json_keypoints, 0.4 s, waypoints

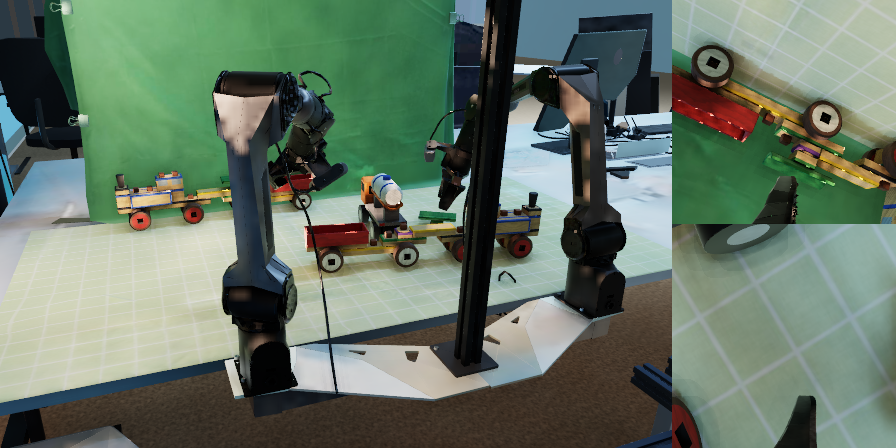R 390 -226 87, 15 27 -95, 88 -48 1, 70. L 384 152 180, 72 2 -70, -33 89 -32, 72. Camera -689 424 499, 88 -31 -36, -33 -94 0
{"right": {"points": [372.0, -257.9, 201.6, 350.9, -204.0, 87.2, 430.0, -247.2, 87.8]}, "left": {"points": [297.6, 149.7, 263.3, 368.7, 192.8, 165.2, 399.0, 110.5, 194.6]}}

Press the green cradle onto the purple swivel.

{"right": {"points": [404.7, -287.7, 183.9, 384.0, -237.6, 67.7, 460.1, -285.8, 68.3]}, "left": {"points": [297.5, 149.7, 263.2, 368.6, 193.2, 165.1, 399.1, 110.2, 194.7]}}
